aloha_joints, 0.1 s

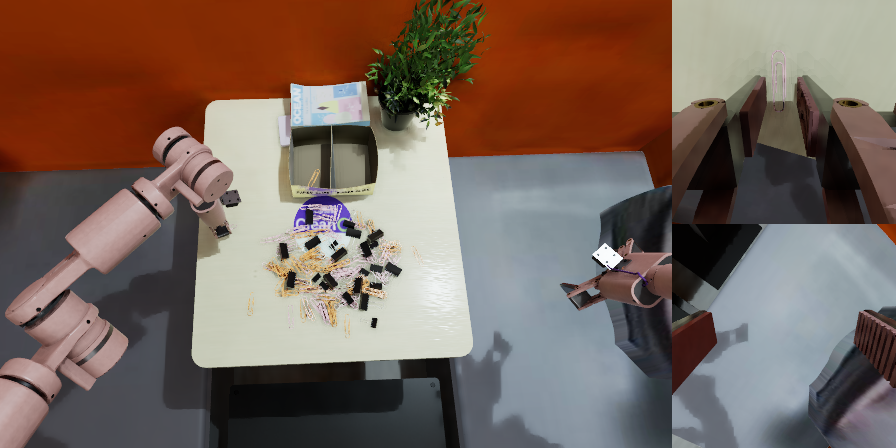R joints -73 54 121 -128 55 135 -16, 394 -438 127, 30 2 -95, 60 -78 17, 81. L joints -152 -96 133 -38 -41 86 26, 534 226 29, 0 0 -100, -94 -35 0, 21. Camera 207 23 943, 33 -3 -94, -3 -100 2
[-2.649, -1.667, 2.320, -0.666, -0.720, 1.506, 0.459, 0.25, -1.273, 0.948, 2.120, -2.232, 0.961, 2.348, -0.274, 1.00]

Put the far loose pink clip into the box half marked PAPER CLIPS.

[-2.661, -1.684, 2.320, -0.623, -0.720, 1.484, 0.464, 0.27, -1.273, 0.948, 2.120, -2.232, 0.961, 2.348, -0.274, 1.00]
